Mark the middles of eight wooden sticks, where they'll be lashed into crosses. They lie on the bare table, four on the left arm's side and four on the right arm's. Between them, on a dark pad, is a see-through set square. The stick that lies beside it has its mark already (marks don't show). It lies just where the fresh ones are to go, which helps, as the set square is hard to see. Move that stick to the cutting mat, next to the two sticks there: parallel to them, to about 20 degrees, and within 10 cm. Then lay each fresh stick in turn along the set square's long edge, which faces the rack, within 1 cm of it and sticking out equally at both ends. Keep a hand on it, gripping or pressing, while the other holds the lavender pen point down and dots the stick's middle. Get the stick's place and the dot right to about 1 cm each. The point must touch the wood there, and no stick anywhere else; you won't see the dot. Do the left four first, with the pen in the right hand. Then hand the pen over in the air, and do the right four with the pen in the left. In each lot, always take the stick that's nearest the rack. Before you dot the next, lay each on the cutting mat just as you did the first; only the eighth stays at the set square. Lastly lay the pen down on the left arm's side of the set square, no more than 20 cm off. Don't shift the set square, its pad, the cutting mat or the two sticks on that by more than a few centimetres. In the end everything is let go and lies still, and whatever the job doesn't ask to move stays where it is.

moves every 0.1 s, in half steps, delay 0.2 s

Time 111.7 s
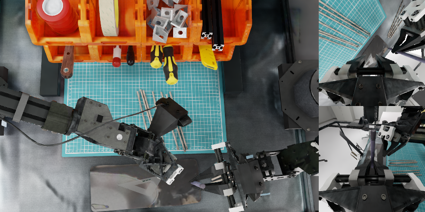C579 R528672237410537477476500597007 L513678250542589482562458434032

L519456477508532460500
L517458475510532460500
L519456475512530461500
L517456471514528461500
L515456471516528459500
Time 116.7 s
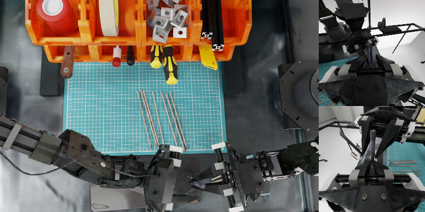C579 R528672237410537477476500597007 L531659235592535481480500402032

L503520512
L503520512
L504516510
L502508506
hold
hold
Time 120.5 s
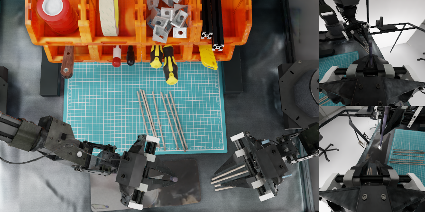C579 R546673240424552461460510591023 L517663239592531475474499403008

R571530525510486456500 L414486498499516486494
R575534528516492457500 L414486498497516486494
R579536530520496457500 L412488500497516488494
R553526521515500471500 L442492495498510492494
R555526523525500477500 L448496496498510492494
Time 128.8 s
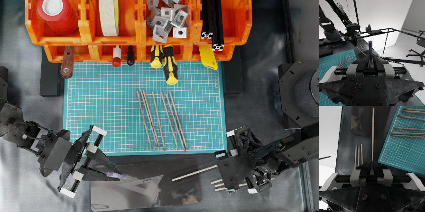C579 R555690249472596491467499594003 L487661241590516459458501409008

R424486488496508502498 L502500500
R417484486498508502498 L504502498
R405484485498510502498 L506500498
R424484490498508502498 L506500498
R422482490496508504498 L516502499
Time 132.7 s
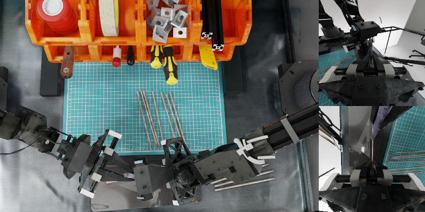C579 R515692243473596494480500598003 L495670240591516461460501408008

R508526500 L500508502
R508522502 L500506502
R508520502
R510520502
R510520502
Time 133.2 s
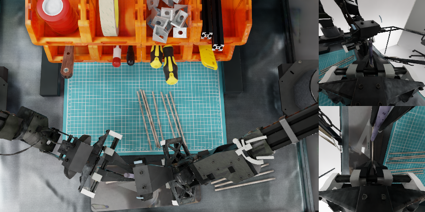C579 R514692243472596494480501598003 L495671240591516461460501408008

R508520502
R508516502
R508512502
R506506500
R506506500
R504504500
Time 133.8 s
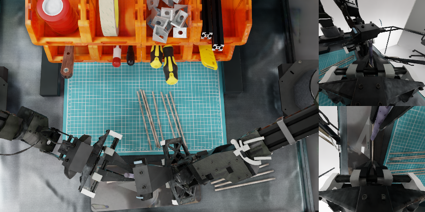C579 R515694243474596494479500598003 L495671240591516461460501408008

R504504500
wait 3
L494502504
L488504505502500500494
L488506505
L492508502
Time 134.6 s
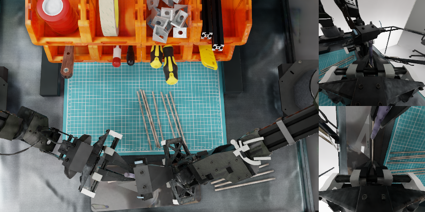C579 R515695243474596494479500598003 L495672240591516461460501408008

L494508500
L494510500
L494512500
L494512500
L496512500
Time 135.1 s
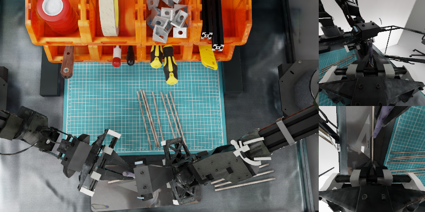C579 R515695243474596494479500598003 L495673241591516461460501408008

L496510500
L496506498
L496502498
hold
hold
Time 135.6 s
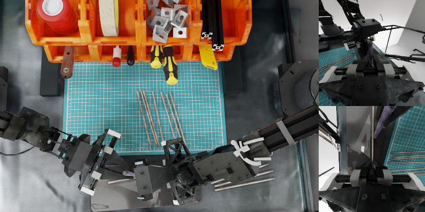C579 R515695243474596494479500598003 L494675241591516461461501408008

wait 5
L498480500
L498460500
R500498502 L486434497
R498494502 L470424497498504498494
R500494500 L466432494
R500472500 L462452494498506500494
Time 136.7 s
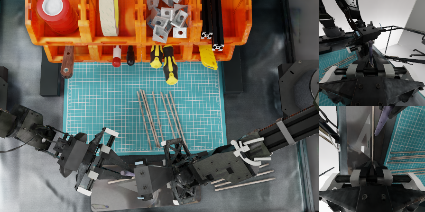C579 R515695243474596494479500598003 L494670241591517461461502408008

R498450502498502502498 L456466494498506502494
R500450504498514504498 L474482497
R502460506498524504498 L494494498498500500494
R507474512500534504498 L506502500
R513482517500540502498 L510506500
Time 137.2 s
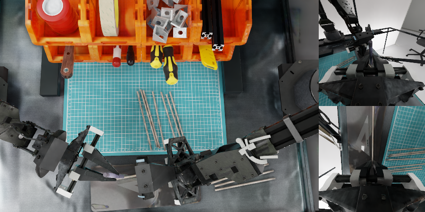C579 R516690244475597496484500599003 L486660241589517458458502409008

R517488517500542502498 L508506498
R519490517500542502498 L508502498
R519490515502542502498 L508496498
R521490515502542502498 L508496498
R521492517502542502498 L508496498
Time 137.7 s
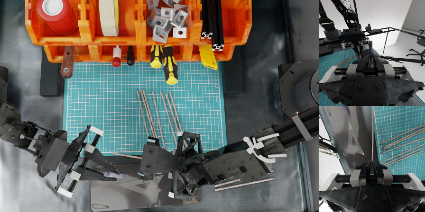C579 R519689248474596504519501598003 L486662241589517459458501409008

R521490519502542502498 L508494498
R519492519502542500498 L506498500
R521492517502542500498 L504500500
R521492519502542500498 L504498502
R521492519502542502498
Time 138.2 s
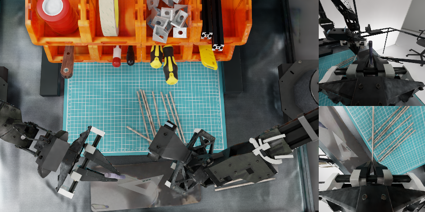C579 R523688252477596514552500585003 L486661240589516458458501409008

R521492519502542502498
R523494519502542500498
R523494519502544500498
R523494521502544500498
R523494519502544500498
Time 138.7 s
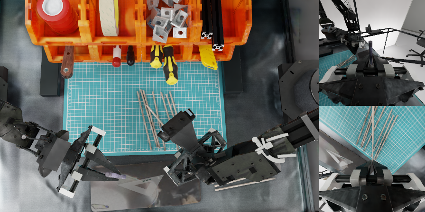C579 R527688256482596521578501562003 L487661241590516459458501409008

R521494521502544500498
R519496521502536498498
R515500519502528498498
R511516515502518500498
R509532514502508500498
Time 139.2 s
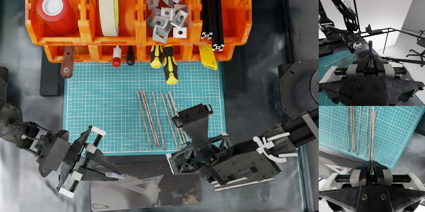C579 R531687259490596526594501535003 L487661241590516459458501409008

R508538510
R508538510
R508526510502502496514
R508518510502502496508
R506498510
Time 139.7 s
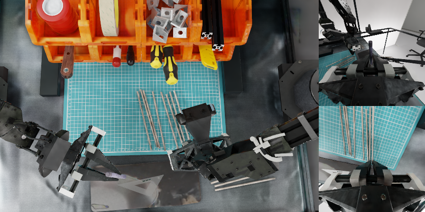C579 R531692260490596526595502530004 L487661241590516459458501409008

R506484510
R510472510504498498500
R508462506502494500500
R522470499502480500500
R538486496502468500500
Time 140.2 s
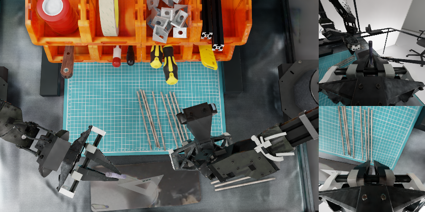C579 R532690260491596526595501530011 L487661241590516459458501409008

R551496488502458502500
R555500485502454502500
R555500487504454502500
R555500487504454502500
R555500489502452502500
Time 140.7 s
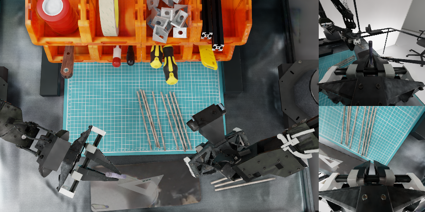C579 R541687259483596523584502554011 L487661241590516459458501409008

R555502489502452502500
R555504489504452502500
R557504489504452500500
R559504489504452500500
R557504489504452502500
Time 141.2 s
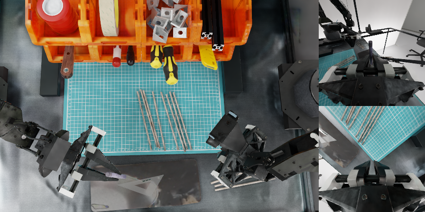C579 R552687256474595516560503580011 L487661241590516459458501409008

R557506489504452502500
R557506489504452500500
R557506489504452500500
R557508491504454500500
R557508489504454502500
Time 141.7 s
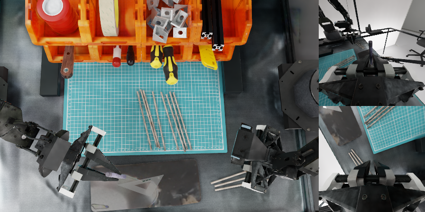C579 R563687252468594506528503596011 L487661241590516459458501409008

R557508489504452502500
R559508491504452500500
R557508491504452500500
R538508496504470500500
R534512498504474500500
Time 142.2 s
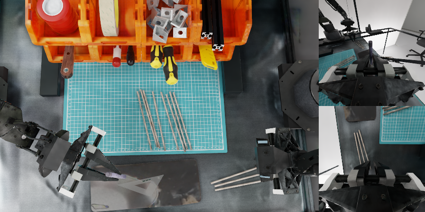C579 R574687249465594495496503600011 L487661241590516459458501409008

R532514498506474500500
R530512499506476500500
R520518501504484500500
R514524505504490498500
R510528506504494498500
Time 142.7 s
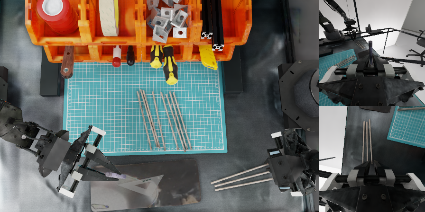C579 R581688247466593488473503596011 L487661241590516459458501409008

R510528506506494498500
R508522506506496498500
R510524508506496498500
R508526508506498498500
R508524510506498498500
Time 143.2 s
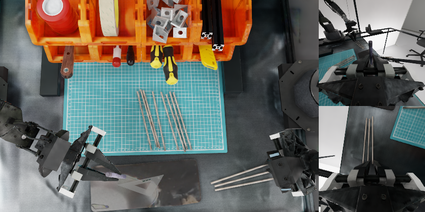C579 R582690246466593486470503595011 L487661241590516459458501409008

R508518510506498498500
R506514508506498498500
R506514510506498498500
R506512508506498498500
R508512510506500496500
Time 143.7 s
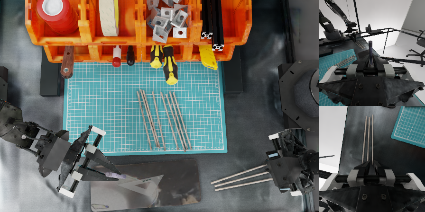C579 R582692246466593486469503595011 L487661241590516459458501409008

R506508508
R502506506
R502504504
hold
hold
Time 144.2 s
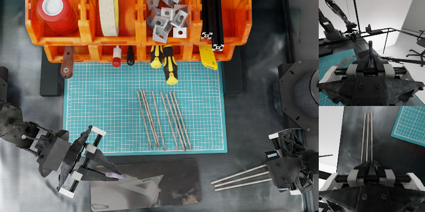C579 R583693247467594488469501595011 L487661241590516459458501409008

hold
hold
R502506500
R502512498500498502500
R500512498
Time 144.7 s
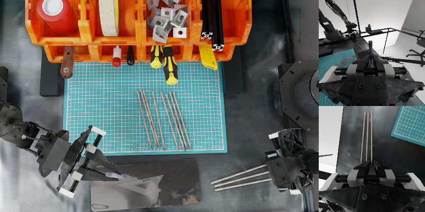C579 R583694248467594488469501595011 L487661241590516459458501409008

R500510496
R500508498
R500506498
R502504498
hold
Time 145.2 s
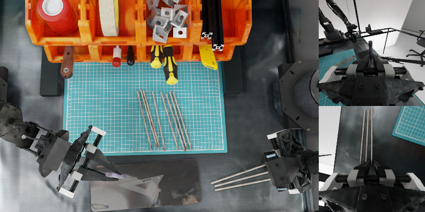C579 R583696248467594489468500595011 L487661241590516459458501409008

R502502498498500500490
R502502500500500500490
R502502502
R502502504
R502486502
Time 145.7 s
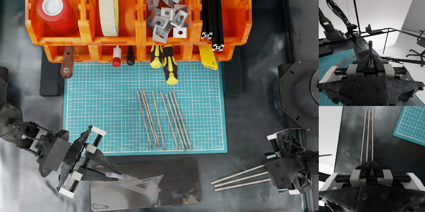C579 R583696247466593488468501595003 L487661241590516459458501409008

R500472502
R482460497498502500498
R462454490496504500498
R435464485494508498498
R415476486494510498498
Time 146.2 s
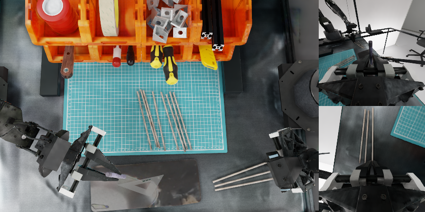C579 R583693249468594490466498594003 L487661241590516459458501409008

R405484485494510500498
R433486485494508502498
R435486485496506502498
R423486482496504500498
R405484485496508500498
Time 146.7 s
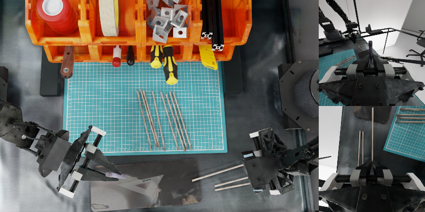C579 R569690248469595491469499595003 L487661241590516459458501409008

R424486490496508502498
R424484488496508502498
R415484486496506502498
R402482487496508502498
R420482492496508502498
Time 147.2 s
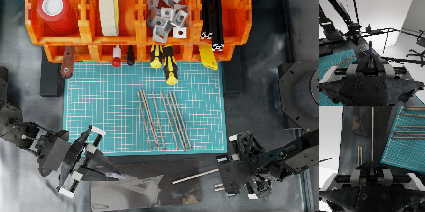C579 R557690247471595492471499596003 L487661241590516459458501409008

R422482490496506502498 L502502500
R412480488496506502498 L504502498
R400478487496506504498 L506502498
R420478494496506504498 L506502498
R420478492496506504498 L516502499500498500494
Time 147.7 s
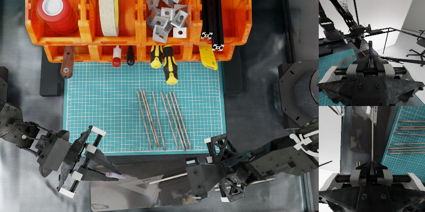C579 R540690245474596494474499597003 L487661241590517459458501409008

R410478490496506504498 L524502497
R400476491496506504498 L528504497
R422474494496506504498 L520504499
R432482497496504506498 L524504497498498500494
R436488493496504506498 L528504497
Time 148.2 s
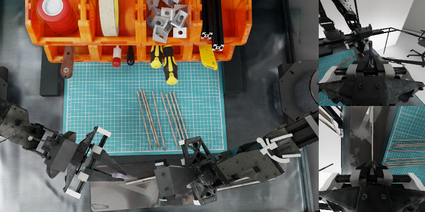C579 R525690244476597495477499597003 L490662240590517460459501409008

R446486495496504506498 L522502499
R462492498496502506498 L516502499500498500494
R472496499496502508498 L510502498
R474492499496502508498 L506510498
R476484499496502508498 L504514496
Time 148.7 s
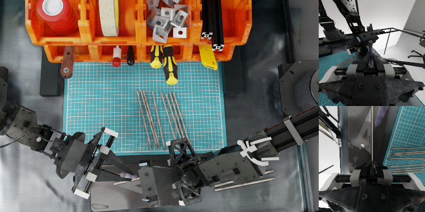C579 R519693243477597496478499597003 L494663240590517460460500408008

R478480501496502508498 L504514498
R478478501496502508498 L504512498
R478476501496502508498 L504508496
R478476501496502506498 L504506496
R482478499496502506498 L502508496
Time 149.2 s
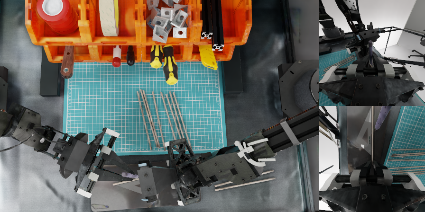C579 R518695243476597495477500597003 L494667240590517461460500408008

R484480497498502506498 L502510496
R490484498 L502504498
R494486496
R498492498 L502496496
R498494498 L502496498
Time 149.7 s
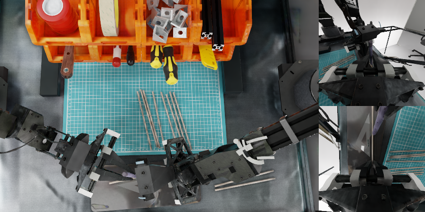C579 R516693244475597494478500598003 L494669240590517461460500408008

L502496498
L502496498
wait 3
R502504498 L500504498
R502510498 L500510500
R500514500 L500514498
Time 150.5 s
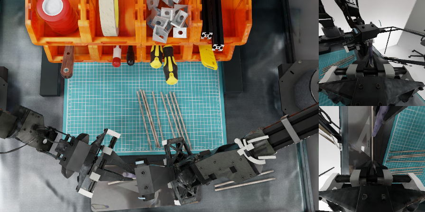C579 R516692243474596494479500598003 L495669240591517461460500408008

R502518500 L500514498
R504520500 L500510498
R504524502 L498512500
R506522502 L496512500
R506520502 L496508500
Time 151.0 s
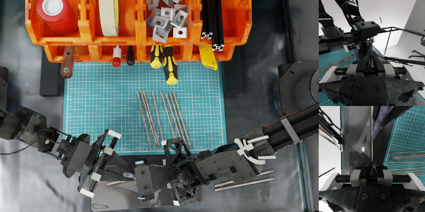C579 R515692243472596494479501598003 L495671240591515461460500408008

R506518502 L496508500
R506518502 L496508500
R506518502 L496508500
R508516502 L498504500
R508512502 L498504500
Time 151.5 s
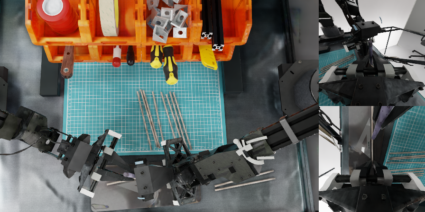C579 R515693243472596494479501598003 L495671240591516461460500408008

R506508502
R504506502
R504504500
hold
hold
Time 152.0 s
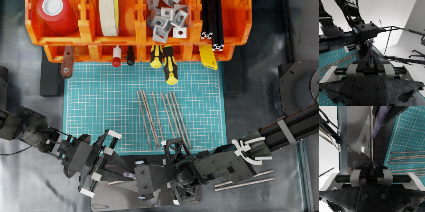C579 R515695243473596494479500598003 L495672240591516461460500408008

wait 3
L500502500
L500506500
L500510500
L500510500
L500508500
L502508500
L502510500
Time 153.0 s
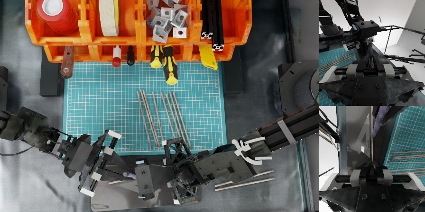C579 R516695243474596494479500598003 L495674240591517461460500408008

L502510500
L502508500
L502508500
L502508500
L502506500
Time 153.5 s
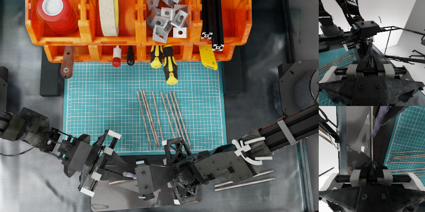C579 R516695243474596494479500598003 L495674240591515461460500408008

L500508500
L500508500
L500506500
L500506500
L500506500
L500506500
L500508500
L500508500
L500506500
L500506502
L500506502
L500506502
L498506500
L498506500
L498506500
L500506502
L500506502
L500506502
L498506500
L498506500
L498506500
L500506502
L500506502
L500486502
L498464500
R498496500 L482442499
R500494500 L466420498498504496494
R500494500 L466420496498504494494
R500474500 L458440494498506494494
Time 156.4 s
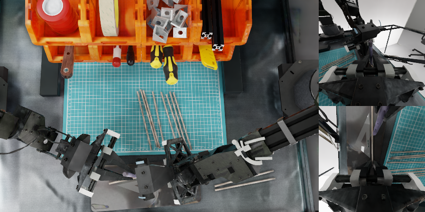C579 R516695243474596494479500598003 L494672240590519461461500408008

R500452502498502500498 L452454496498506496494
R504454506498514502498 L470472499
R508466510498524502498 L492484500
R513482517500534502498 L506492502498498496494
R523492521502540500498 L510494502
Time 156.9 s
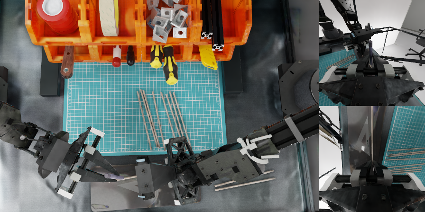C579 R516690244474596495482500598003 L486662240589518458457500409008

R529496521502542500498 L508494502
R529498521502540500498 L506490500
R529498523502540500498 L506488500
R531500525502542498498 L508486500
R531500525502542498498 L506486500
